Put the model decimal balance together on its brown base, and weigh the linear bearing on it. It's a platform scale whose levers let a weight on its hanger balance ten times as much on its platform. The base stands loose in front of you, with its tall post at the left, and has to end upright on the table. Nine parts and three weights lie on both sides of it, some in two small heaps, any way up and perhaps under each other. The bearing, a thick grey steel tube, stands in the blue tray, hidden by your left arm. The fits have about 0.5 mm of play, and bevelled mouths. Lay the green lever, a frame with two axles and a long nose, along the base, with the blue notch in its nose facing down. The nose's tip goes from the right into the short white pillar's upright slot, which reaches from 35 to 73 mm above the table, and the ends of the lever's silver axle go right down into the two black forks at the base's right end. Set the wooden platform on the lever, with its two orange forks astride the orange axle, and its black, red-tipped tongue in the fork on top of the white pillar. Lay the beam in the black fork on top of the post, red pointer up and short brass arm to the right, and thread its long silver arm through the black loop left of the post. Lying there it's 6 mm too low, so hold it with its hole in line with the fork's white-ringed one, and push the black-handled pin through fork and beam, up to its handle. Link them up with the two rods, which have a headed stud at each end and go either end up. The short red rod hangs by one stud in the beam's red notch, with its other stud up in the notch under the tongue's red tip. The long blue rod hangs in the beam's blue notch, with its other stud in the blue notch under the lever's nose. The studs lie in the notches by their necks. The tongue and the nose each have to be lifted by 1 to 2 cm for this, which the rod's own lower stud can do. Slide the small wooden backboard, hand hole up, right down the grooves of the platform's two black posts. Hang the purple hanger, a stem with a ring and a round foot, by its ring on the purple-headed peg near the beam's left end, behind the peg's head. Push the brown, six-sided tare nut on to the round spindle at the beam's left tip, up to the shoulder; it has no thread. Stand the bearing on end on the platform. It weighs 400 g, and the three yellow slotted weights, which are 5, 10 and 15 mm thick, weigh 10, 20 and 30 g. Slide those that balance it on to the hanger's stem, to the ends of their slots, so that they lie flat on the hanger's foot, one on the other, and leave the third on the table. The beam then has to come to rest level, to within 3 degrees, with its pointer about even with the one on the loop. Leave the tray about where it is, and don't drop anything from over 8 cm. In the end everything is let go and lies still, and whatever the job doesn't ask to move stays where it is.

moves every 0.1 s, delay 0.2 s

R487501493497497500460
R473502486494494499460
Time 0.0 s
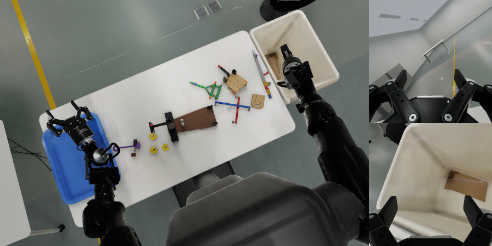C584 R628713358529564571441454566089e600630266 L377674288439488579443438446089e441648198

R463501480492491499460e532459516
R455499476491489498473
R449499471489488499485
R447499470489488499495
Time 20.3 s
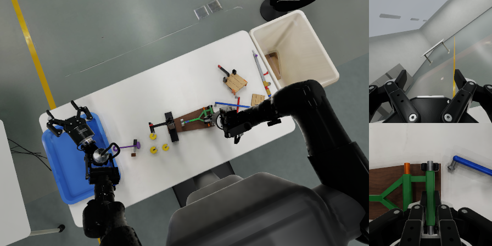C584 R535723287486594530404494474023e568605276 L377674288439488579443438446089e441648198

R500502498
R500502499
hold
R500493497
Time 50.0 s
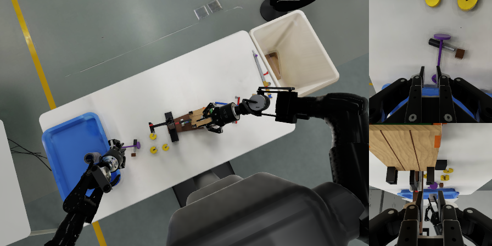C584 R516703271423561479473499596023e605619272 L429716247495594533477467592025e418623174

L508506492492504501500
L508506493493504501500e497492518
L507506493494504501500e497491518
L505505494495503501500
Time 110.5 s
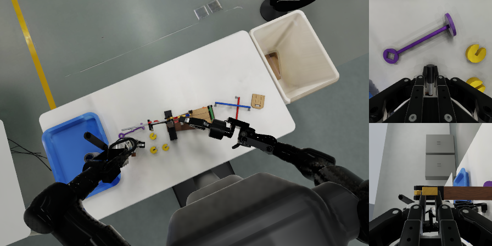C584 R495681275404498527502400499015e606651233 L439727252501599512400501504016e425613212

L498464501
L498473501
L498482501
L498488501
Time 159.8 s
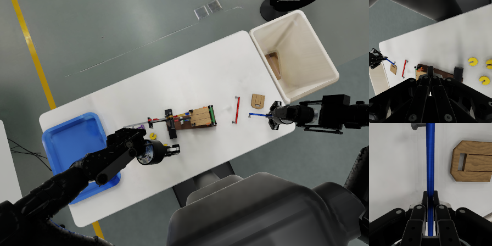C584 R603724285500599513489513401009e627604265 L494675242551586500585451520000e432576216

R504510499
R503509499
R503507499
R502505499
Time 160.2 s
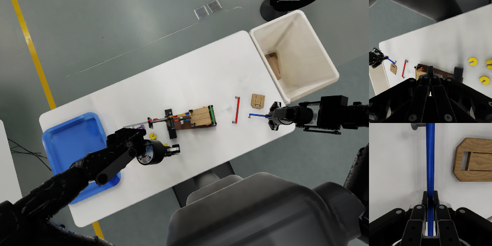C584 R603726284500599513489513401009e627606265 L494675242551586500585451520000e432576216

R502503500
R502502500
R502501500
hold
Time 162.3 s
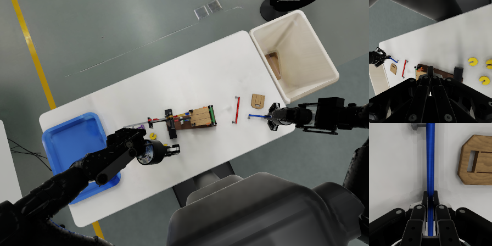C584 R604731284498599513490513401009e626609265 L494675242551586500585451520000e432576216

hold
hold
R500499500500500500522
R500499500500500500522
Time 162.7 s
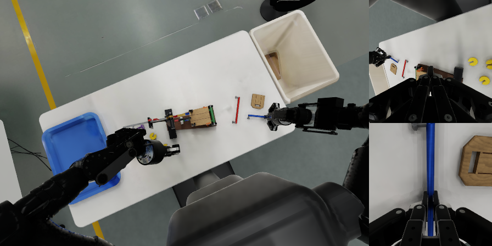C584 R604731284497599513490512401011e625609265 L494675242551586500585451520000e432576216

R500499501501500500518
hold
hold
R501499502
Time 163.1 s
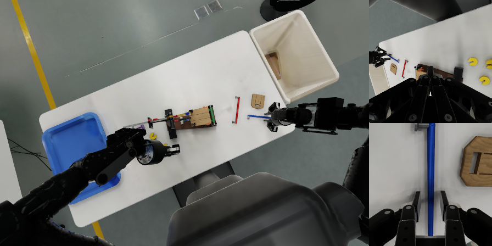C584 R603731284497599512490512401030e625609265 L494675242551586500585451520000e432576216

R502499501
R502492500
R502485498
R501471496
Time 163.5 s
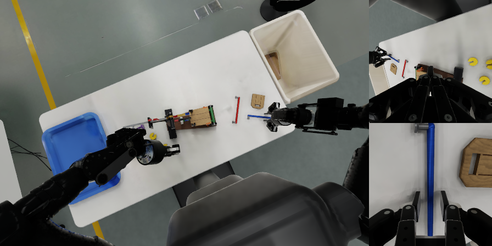C584 R603731284497599513490513401030e626608265 L494675242551586500585451520000e432576216

R500458496
R499463497
R499472498
R499482498
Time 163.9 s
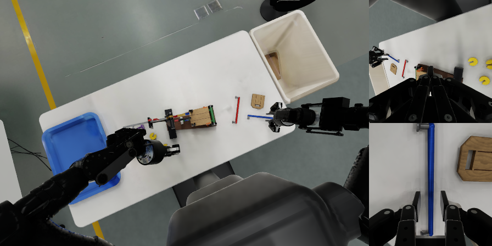C584 R604725283497599513490513401030e628605264 L494675242551586500585451520000e432576216

R499489499
R499493499
R499496500
R500498500
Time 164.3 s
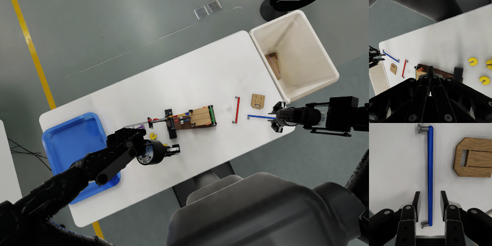C584 R604720283497599513490513401030e630600263 L494675242551586500585451520000e432576216

hold
hold
hold
hold
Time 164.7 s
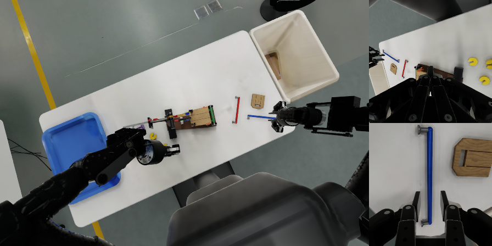C584 R604720283497599513490513401030e631600263 L494675242551586500585451520000e432576216

hold
hold
hold
R498501499
R499501499
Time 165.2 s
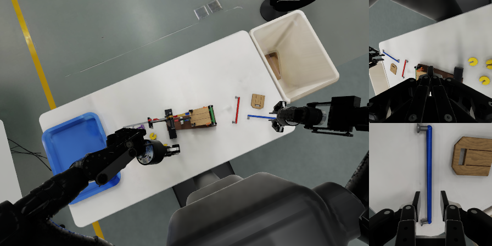C584 R604720283497599514490513401030e630600263 L494675242551586500585451520000e432576216

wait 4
R494500502500508501500
R488500504500515503500
R483500506500523505500
R479500508500527506500
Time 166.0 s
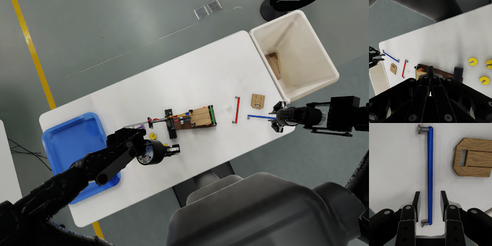C584 R603720283497599513488513402030e630601263 L494675242551586500585451520000e432576216

R478500509501530507500
R477500509501532507500
R476500509501533507500
R476500509500534507500
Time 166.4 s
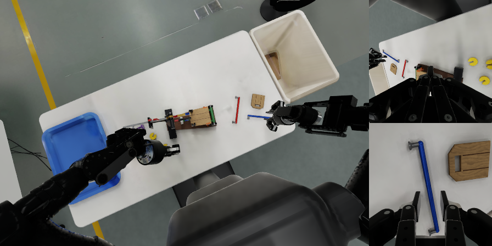C584 R598720284495599514467512406030e630603263 L494675242551586500585451520000e432576216

R476500509500535507500
R475500508500535507500
R476500509500535507500
R476500509500535508500
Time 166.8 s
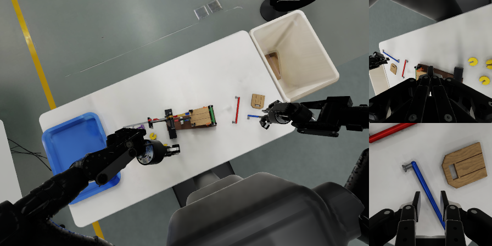C584 R592720286493598517441509420030e629606263 L494675242551586500585451520000e432576216

R476500509500535508500
R476500509500535508500
R476500509500535507500
R476500509500535507500
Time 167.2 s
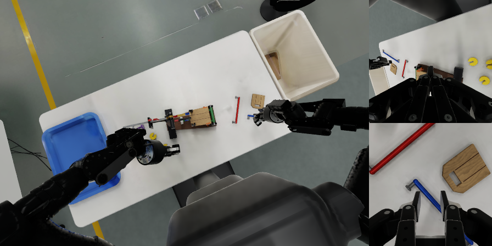C584 R587721288491598519421505438030e628609263 L494675242551586500585451520000e432576216

R476500508500535507500
R476500508500535507500e487511506
R476500508500535508500e485510508
R476500508500535508500
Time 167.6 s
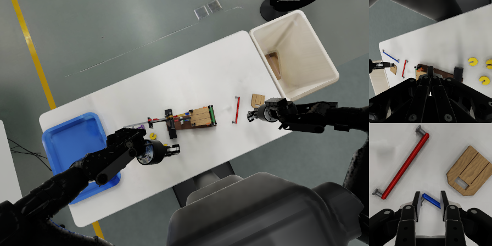C584 R582721290491597521409501458030e626612263 L494675242551586500585451520000e432576216

R482499508501527506500
R483500507501526505500
R484499507501524505500e485502510
R484499507501523504500e484500512
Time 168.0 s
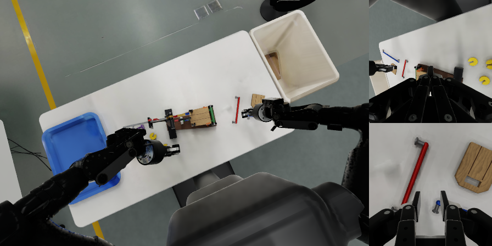C584 R577721291491597523402495481030e623614264 L494675242551586500585451520000e432576216

R488499506500518503500
R490499505500515503500
R492499505500514502500
R492499505500513503500e486494511
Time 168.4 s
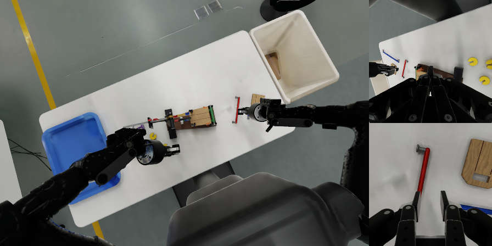C584 R573721292492596525400492498030e620615266 L494675242551586500585451520000e432576216

R492499505500513503500e485493512
R491499505501513503500
R492498506501511502500
R494498505501508501500
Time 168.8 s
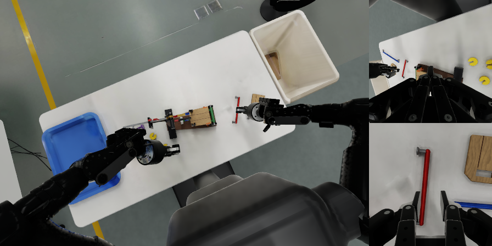C584 R572721292492596525401490507030e618615268 L494675242551586500585451520000e432576216

R496498504501506501500e491494508
R497499503501504501500e493495506
R498499503
R498499503
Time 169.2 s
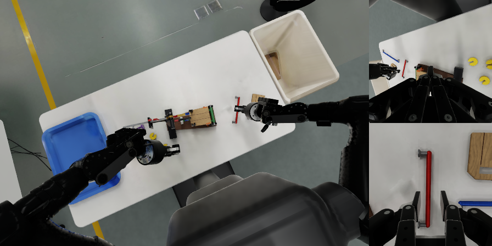C584 R571721293493596526401489513030e616614269 L494675242551586500585451520000e432576216

R499499503
R499499502
hold
hold
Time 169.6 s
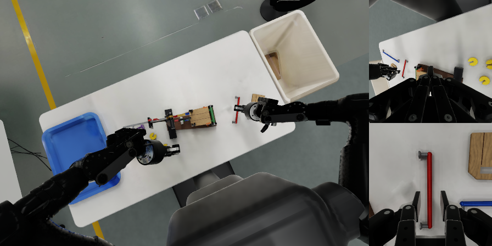C584 R570721293493596527402488515030e615613270 L494675242551586500585451520000e432576216

hold
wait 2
R500508500
R500515501
R500520501
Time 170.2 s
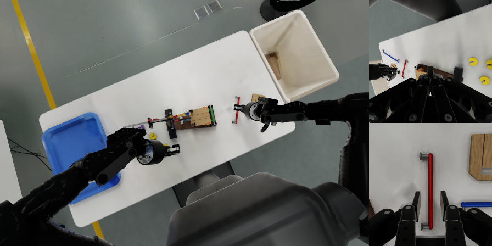C584 R570721294492596528402488515030e614614270 L494675242551586500585451520000e432576216

R499518500e485505506
R499517500e483503507
R499517500
R499514503
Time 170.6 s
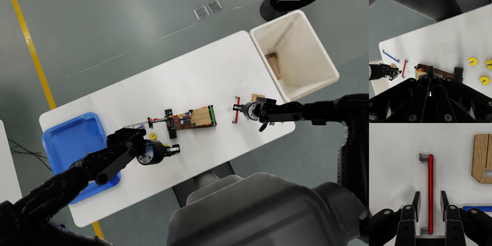C584 R570725294492596527402488514030e612615271 L494675242551586500585451520000e432576216

R499513503
R499511502e485501506
R499510502e485500506
R499509502
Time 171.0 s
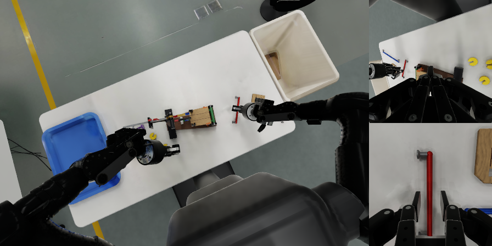C584 R570728294492596527402488514030e609616272 L494675242551586500585451520000e432576216

R499508502
R500508502
R500506502
R500504502
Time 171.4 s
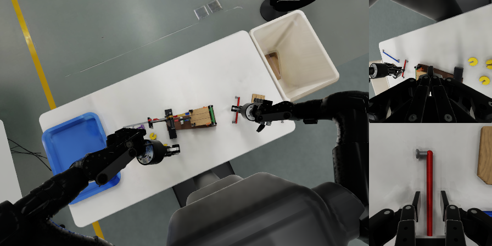C584 R569730294492596527402488514030e607616272 L494675242551586500585451520000e432576216

R500503501
hold
hold
hold
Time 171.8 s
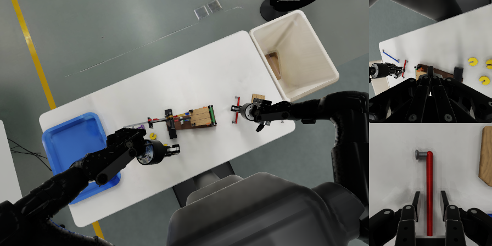C584 R569731295492596527402488514030e606616273 L494675242551586500585451520000e432576216

hold
R500499500500500500469
R500499500500499500469
R500499500500499500481
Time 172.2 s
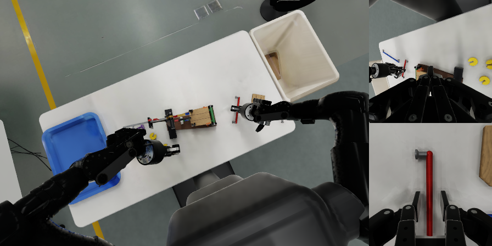C584 R569731295493596527402488514019e606617273 L494675242551586500585451520000e432576216

R500499500500499500492
R500499500500499500492
R500499500500500500492
R501493500
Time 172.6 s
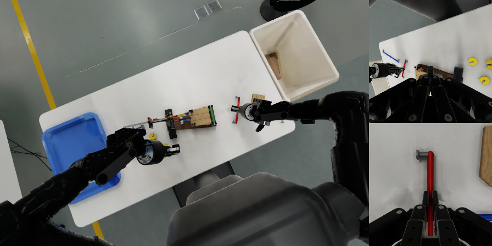C584 R569731295492596527402488514008e606616273 L494675242551586500585451520000e432576216

R501488501
R501478501
R500470501
R500462501e504466510
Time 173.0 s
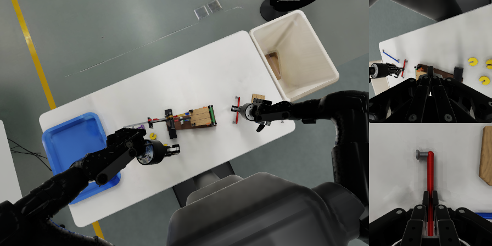C584 R569729294492596527402488514008e607614273 L494675242551586500585451520000e432576216

R500458501e503460510
R501466500
R502475500
R502485500
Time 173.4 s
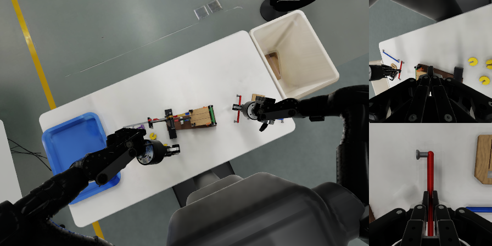C584 R569720295492596527402488513008e608608275 L494675242551586500585451520000e432576216

R502491500
R502495500
R502497500
R501498500
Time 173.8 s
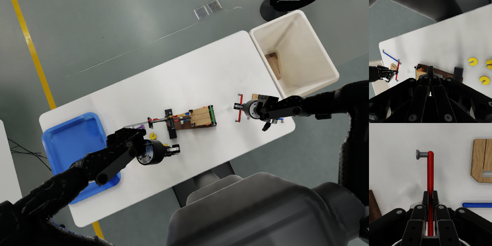C584 R569718295492596527402488513008e608604276 L494675242551586500585451520000e432576216

hold
hold
hold
hold
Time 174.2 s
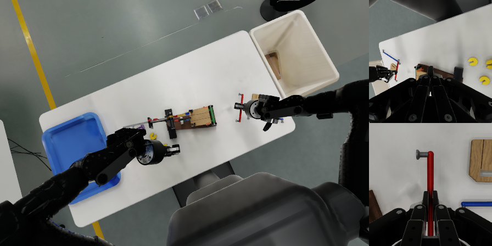C584 R569717295492596527402488514008e608604276 L494675242551586500585451520000e432576216

hold
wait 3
R499502499
R499501499
hold
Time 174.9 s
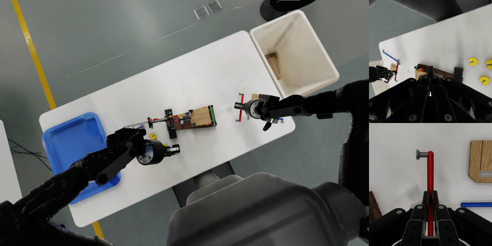C584 R569717295493596527402488515008e608604276 L494675242551586500585451520000e432576216

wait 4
R493482488495503504492
R486464476490506509492
R478448465485510513492
R473438460482512516492e526454492
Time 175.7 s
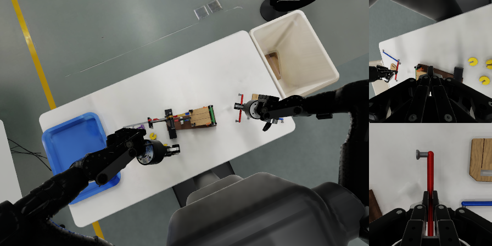C584 R568715292490597524402486516008e610601276 L494675242551586500585451520000e432576216

R468437458480514518492e524455491
R465439458479514519492
R462443459478515520492
R460447461477515520492
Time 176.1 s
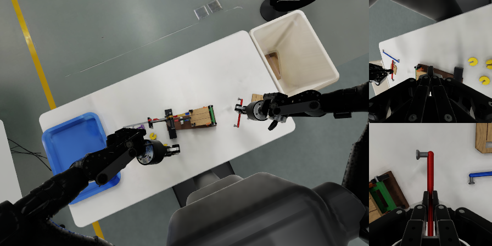C584 R562703284481597512406479527008e614594274 L494675242551586500585451520000e432576216

R457451465477515521492
R456455467477516521492e511483492
R454460470477516521492e507488495
R453464472477516521492
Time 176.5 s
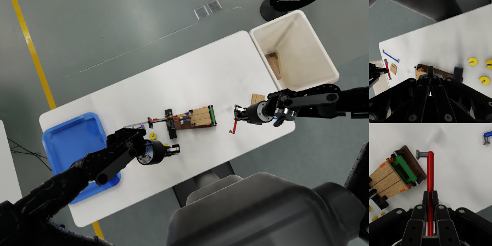C584 R553692274466594496415471544008e619589272 L494675242551586500585451520000e432576216

R453470475477516521492
R453474477477516521492
R451478481477516521492
R451483482477517521492
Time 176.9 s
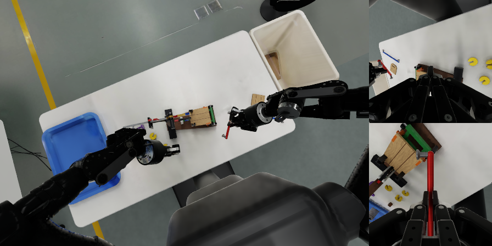C584 R544685268453587486424468557008e619588272 L494675242551586500585451520000e432576216

R449488485476516521492
R449492487476517521492
R448497490476517521492
R447501492476517521492
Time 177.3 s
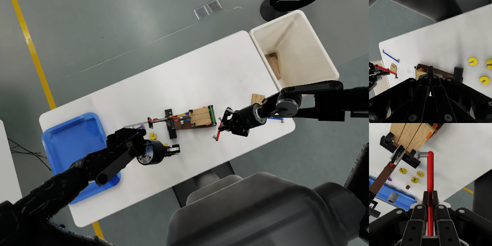C584 R533682263438575478437469571008e618592272 L494675242551586500585451520000e432576216

R446507495477517521492
R446511497477517521492
R445516499477517521492
R444520501476517521492
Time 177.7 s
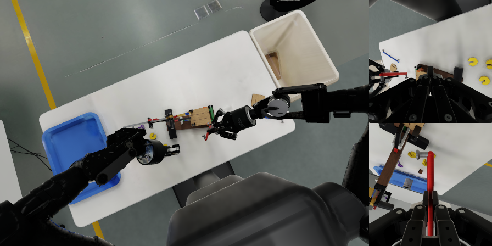C584 R520683261423558474452475584008e613603273 L494675242551586500585451520000e432576216

R445527505477516520492
R446531508478515520492
R454530508482513517492
R459530510484512515492
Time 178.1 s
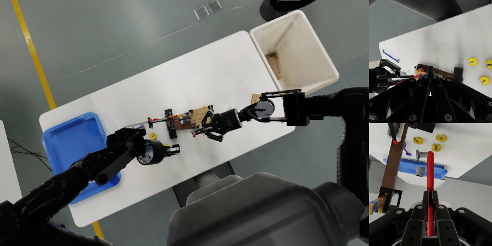C584 R509688261414543474464484592008e607615272 L494675242551586500585451520000e432576216

R465527510487510513492
R469525510489509511492
R474522509490507509492
R478519508492506507492
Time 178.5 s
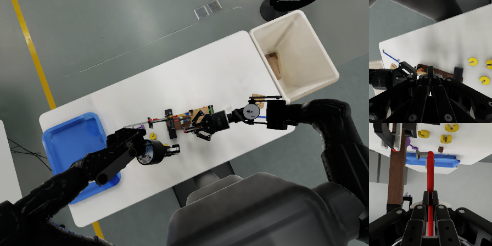C584 R500695263408531477474492596008e598627268 L494675242551586500585451520000e432576216

R484514506494504506492
R488510507496503504492
R492507508497502503492
R494505509498502502492
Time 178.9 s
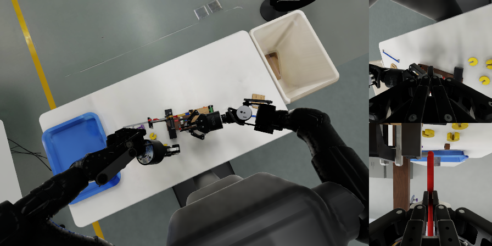C584 R495699265405524479478497597008e591635264 L494675242551586500585451520000e432576216

R496504509
R496503509
R497502509
R497502509
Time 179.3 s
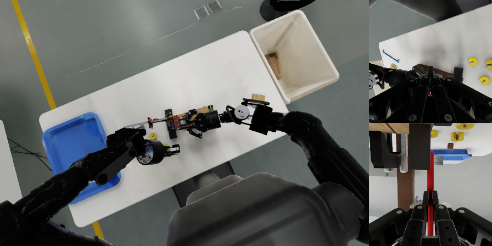C584 R494700267405523480479498598008e588637262 L494675242551586500585451520000e432576216

R498501507
R499501505
R499500503
hold
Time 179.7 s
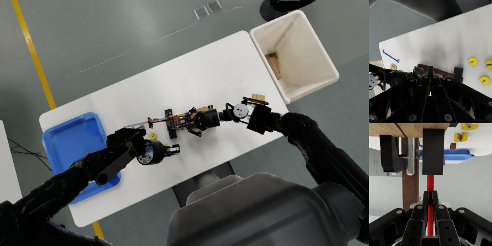C584 R493700268405523480479498598008e586638261 L494675242551586500585451520000e432576216

hold
hold
hold
hold
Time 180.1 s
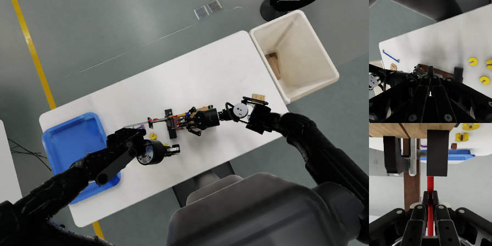C584 R493700269405523480479498598008e586638261 L494675242551586500585451520000e432576216

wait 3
R500501502502500501492
R499501504505500501492
R499501506507500502492
R499502508509500502492
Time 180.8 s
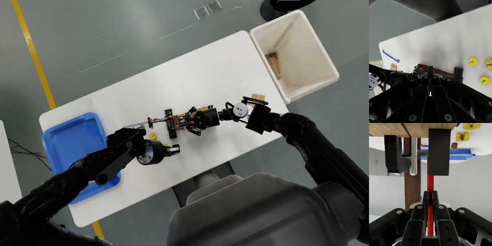C584 R493700269404522481480497598008e585638261 L494675242551586500585451520000e432576216

R499502508511500502492
R499502509511500502492
R499502507509500501492
R499501505507500501492
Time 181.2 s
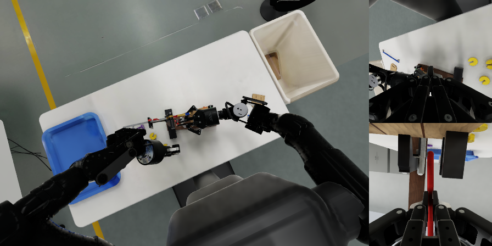C584 R492700271404522483480490598008e584638260 L494675242551586500585451520000e432576216

R499498503505500500492
R499494502503500500492
R500491501
R501488502
